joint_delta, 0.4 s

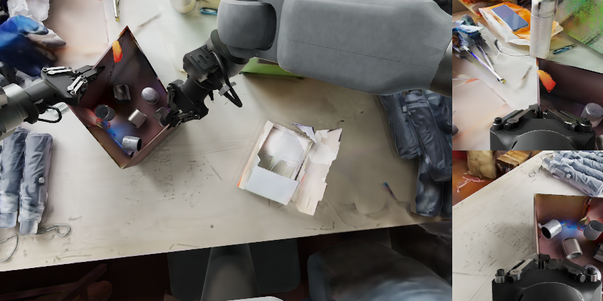R joints 20 67 -86 75 45 10 -54, 386 98 76, -38 58 -72, 80 60 6, 4. L joints 49 -40 -8 -87 -29 25 37, 537 237 74, 54 -59 -61, -71 -71 6, 5. Camera 296 -28 699, 4 0 -100, -11 -99 -1

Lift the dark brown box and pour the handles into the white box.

R512491499521495488509496 L507508492483495502495495
